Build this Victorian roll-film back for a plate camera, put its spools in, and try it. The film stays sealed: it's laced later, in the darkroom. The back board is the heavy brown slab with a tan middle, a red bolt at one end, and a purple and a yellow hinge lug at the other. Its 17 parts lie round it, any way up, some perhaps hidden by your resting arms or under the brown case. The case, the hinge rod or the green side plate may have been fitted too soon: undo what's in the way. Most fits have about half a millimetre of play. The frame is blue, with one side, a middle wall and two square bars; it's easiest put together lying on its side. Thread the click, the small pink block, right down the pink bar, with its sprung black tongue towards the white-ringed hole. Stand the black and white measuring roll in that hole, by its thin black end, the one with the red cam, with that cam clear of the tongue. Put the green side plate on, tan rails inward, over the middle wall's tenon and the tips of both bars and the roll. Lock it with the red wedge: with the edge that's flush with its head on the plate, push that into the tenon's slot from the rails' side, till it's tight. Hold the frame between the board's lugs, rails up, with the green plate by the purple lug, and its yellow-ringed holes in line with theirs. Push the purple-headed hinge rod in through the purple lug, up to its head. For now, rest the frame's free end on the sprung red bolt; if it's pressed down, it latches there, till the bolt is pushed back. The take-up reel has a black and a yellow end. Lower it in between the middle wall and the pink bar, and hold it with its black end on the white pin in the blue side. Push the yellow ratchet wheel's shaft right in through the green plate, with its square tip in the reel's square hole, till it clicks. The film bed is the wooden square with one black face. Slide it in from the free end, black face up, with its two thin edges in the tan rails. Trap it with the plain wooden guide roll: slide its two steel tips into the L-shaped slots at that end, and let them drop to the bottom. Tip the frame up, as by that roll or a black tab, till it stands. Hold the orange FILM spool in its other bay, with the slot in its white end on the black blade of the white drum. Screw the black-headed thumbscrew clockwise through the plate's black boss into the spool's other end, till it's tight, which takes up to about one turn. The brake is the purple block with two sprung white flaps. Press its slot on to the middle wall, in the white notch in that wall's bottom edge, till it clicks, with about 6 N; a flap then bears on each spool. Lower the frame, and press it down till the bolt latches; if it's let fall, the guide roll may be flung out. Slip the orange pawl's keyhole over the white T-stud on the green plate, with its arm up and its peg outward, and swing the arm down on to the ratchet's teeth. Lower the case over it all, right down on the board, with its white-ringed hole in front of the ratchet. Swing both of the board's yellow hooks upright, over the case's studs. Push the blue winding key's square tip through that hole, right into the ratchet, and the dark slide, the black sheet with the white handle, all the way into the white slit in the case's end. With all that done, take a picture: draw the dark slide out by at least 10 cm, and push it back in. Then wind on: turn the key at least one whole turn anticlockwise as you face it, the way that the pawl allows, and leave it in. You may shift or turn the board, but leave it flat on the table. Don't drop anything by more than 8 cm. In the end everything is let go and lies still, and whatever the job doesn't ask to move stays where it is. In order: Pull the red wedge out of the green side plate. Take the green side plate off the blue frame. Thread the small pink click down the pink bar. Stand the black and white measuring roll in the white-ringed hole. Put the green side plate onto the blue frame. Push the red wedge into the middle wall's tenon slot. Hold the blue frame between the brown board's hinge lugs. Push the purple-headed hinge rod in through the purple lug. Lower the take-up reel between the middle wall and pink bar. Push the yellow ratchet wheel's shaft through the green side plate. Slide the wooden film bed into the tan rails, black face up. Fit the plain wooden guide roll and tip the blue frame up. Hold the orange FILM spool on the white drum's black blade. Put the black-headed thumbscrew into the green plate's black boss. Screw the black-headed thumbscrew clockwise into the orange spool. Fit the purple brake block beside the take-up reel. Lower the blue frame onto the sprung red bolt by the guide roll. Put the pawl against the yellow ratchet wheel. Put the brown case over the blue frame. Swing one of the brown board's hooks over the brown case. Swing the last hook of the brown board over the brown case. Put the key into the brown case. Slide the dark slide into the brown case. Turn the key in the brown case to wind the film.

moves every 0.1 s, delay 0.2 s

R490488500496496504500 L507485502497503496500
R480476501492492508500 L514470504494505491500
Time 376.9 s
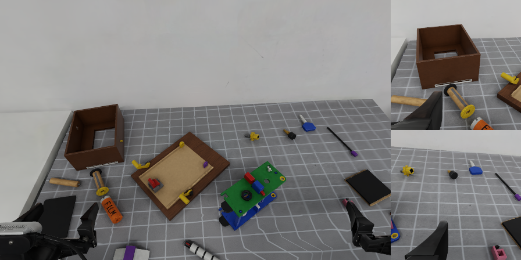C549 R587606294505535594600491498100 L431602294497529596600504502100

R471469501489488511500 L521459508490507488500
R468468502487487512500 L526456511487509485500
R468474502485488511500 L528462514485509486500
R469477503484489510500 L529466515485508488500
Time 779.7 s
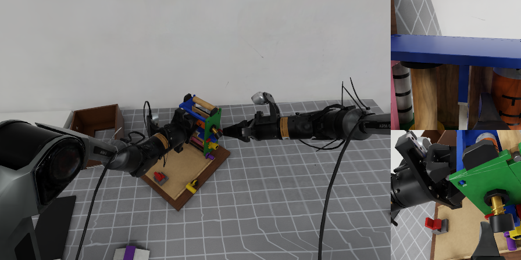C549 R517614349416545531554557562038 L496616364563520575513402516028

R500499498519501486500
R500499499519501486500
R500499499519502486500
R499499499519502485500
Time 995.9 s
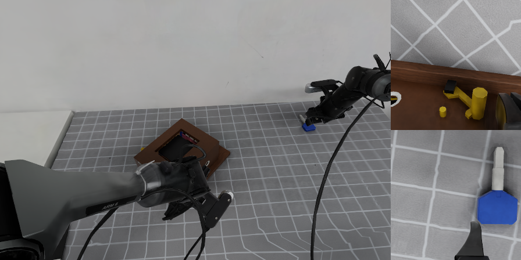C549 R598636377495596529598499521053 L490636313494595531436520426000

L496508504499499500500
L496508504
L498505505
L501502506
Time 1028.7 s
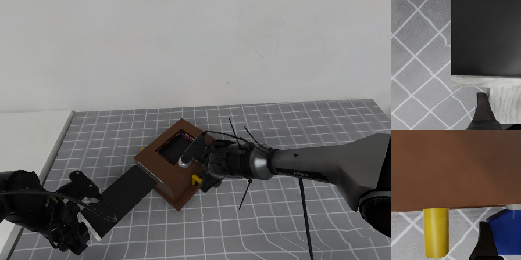C549 R511635334500590543561466571039 L430625287501600505576502435034

L500501498
hold
hold
hold
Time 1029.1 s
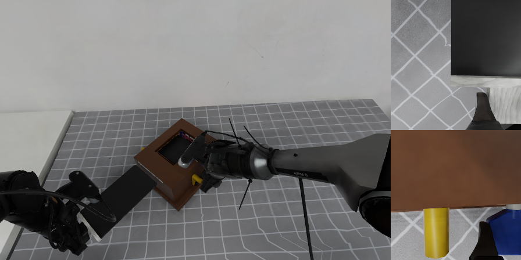C549 R511635334500590543561466571039 L430625287501600504576502435034

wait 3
L500500500500501501490
L502500503
L504500505
L503500504
L501500504
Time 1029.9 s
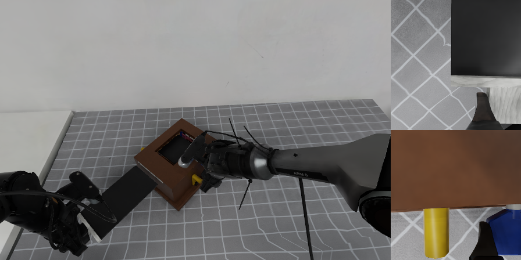C549 R511635334500590543561466571039 L430625287501600504576502435034

L500499503
L500499503
L500499503
L499499503
L499499503
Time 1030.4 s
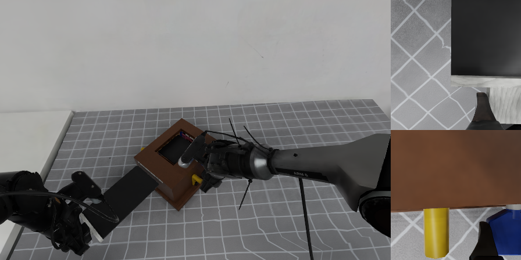C549 R511635334500590543561466571039 L431625287501600504576502435034

L499499503
L500499502
hold
hold
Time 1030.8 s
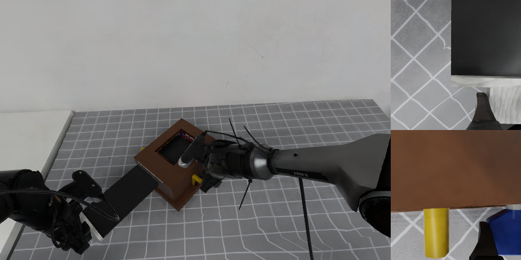C549 R511635334500590543561466571039 L431625288500600504575502434034

L499500500
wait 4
L500500501
L501500502
L502500502
L502500503
L503500503
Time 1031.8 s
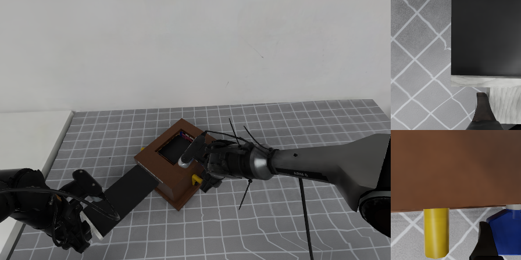C549 R511635334500590543561466571039 L431625288500600504575502434034

L503500503
L505500504
L506500505
L506500505
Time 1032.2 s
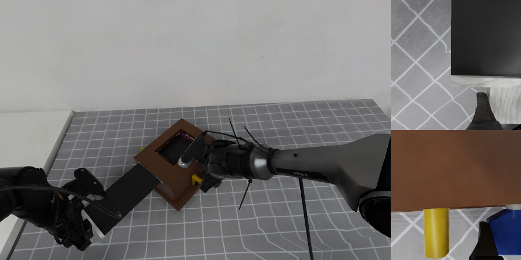C549 R511635334500590543561466571039 L432625289500600504575502434034

L506499506
L507499507
L507499507
L507500507
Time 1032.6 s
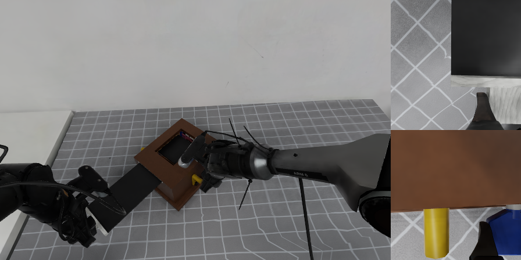C549 R511635334500590543561466571039 L433625290500600504575502434034

L507500507
L507499506
L507499506
L507499506
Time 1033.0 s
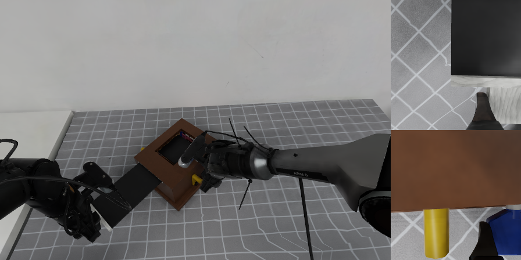C549 R511635334500590543561466571039 L435625293500600504575502434034

L506500506
L507500507
L507499507
L507499506
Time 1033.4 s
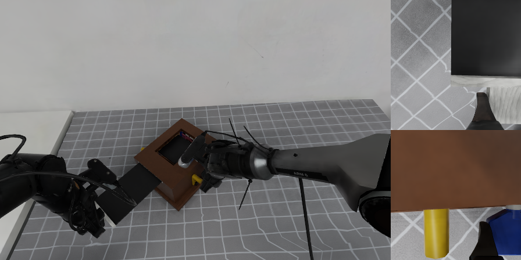C549 R511635334500590543561466571039 L436625294500600504575502434034

L507499506501499499490
L507499506
L507499506
L508499507
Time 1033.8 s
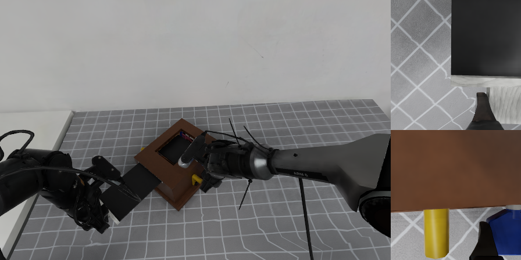C549 R511635334500590543561466571039 L438625296500600504575502434034

L508499508
L508499507
L508499507
L508499507
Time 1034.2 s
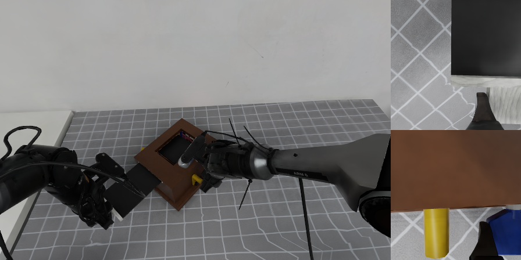C549 R511635334500590543561466571039 L440625298500600504575502434034

L508499507
L507499506
L505499504
L505499504
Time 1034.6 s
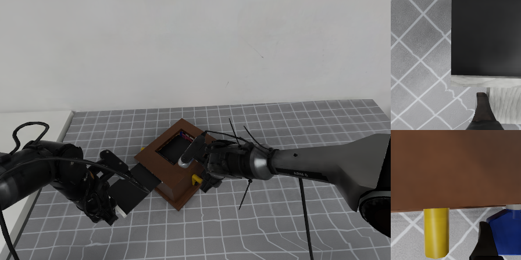C549 R511635334500590543561466571039 L441625300500600504576502435034

L505499504
L504499503
L503499502
L503499501
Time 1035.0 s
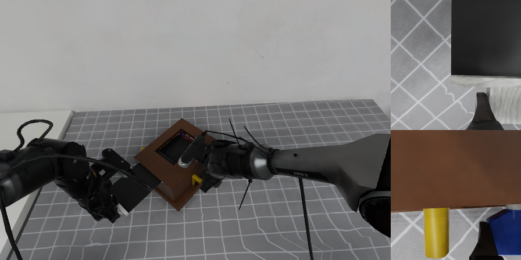C549 R511635334500590543561466571039 L442625301500600504576502435034

L503499501
L503499502
L502499501
L502499501
L502499501
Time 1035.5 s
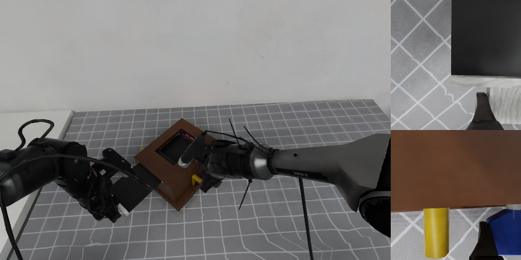C549 R511635334500590543561466571039 L442625301500600504576502435034

hold
hold
hold
L501500501501501500514
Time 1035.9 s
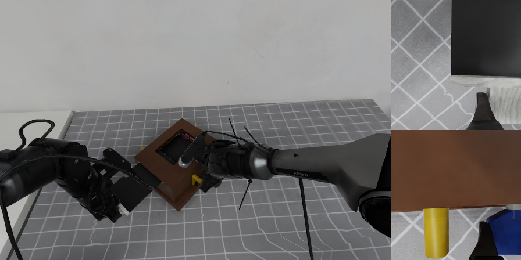C549 R511635334500590543561466571039 L443625301500600504576502435034

L500500501501501500512
L500500501500500500510
L499500497
L498501496
L498501496
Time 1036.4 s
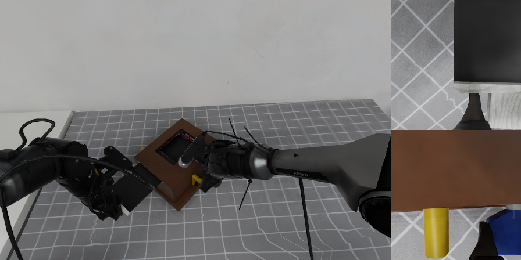C549 R511635334500590543561466571039 L443625303500600506576504435045

L498501496
L498501496
L498502498505499495500
L498502499511499490500
L499503500516500486500
L500503503519500485500
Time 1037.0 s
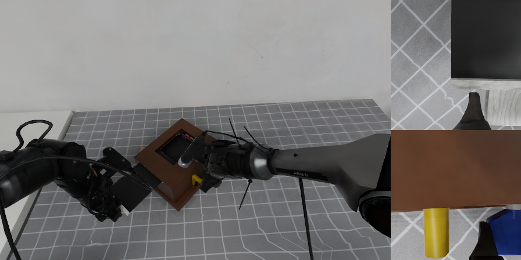C549 R511635334500590543561466571039 L443625301503600507576502435045

L500502504514500490500
L500501504508500495500
L499500503503499498500
hold
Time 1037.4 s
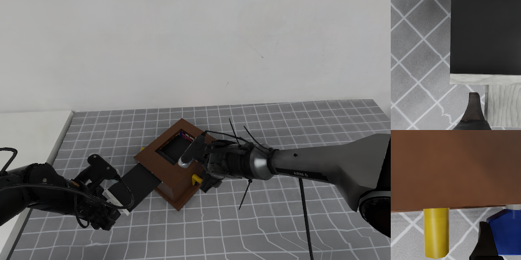C549 R511635334500590543561466571039 L443626302518596523576501435045

hold
hold
hold
hold
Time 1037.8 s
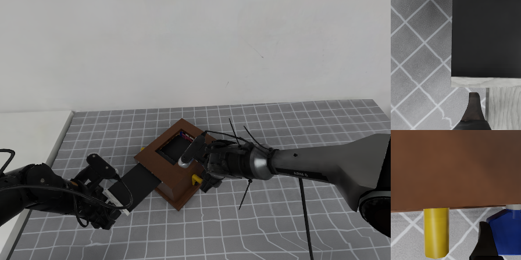C549 R511635334500590543561466571039 L443625302519595524576501435045

hold
hold
hold
L501500501
